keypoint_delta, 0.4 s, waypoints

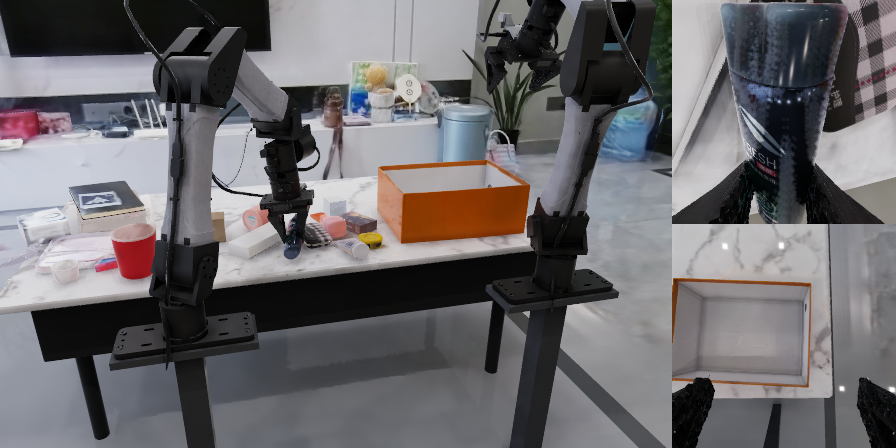R 357 143 1078, -12 86 49, 98 1 21, 94. L -90 421 955, 10 99 -3, 99 -10 -3, 33. Camera 456, 0 38 93, 100 1 0

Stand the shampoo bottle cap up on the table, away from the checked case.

L434394548497477598563474599
